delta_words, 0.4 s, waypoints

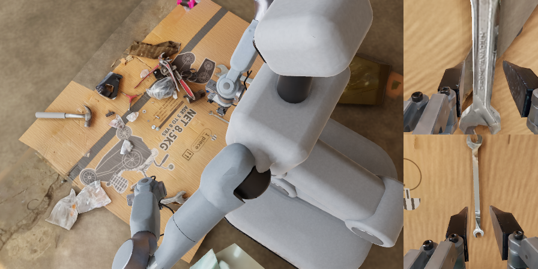R 104 1380 509, 0 100 -2, 52 1 85, 23. L -182 1403 107, 1 100 -4, -24 4 97, 37. Camera 1450, 0 96 28, 100 0 0

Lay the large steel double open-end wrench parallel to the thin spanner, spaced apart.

R right 0 tipaway 0 open 1 L down 23 tipaway 0 close 1
